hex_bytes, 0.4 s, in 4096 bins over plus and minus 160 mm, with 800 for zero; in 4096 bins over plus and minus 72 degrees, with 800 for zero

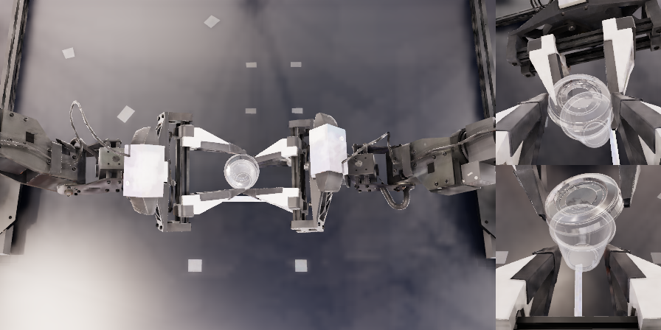R -3 696 180, -95 32 1, 0 -1 100, 31. L -19 651 179, 94 33 8, -1 26 -97, 45. Camera 814, -1 96 28, 100 1 0

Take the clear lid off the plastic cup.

80A7F48078008008009978757B371878C80A6954FF
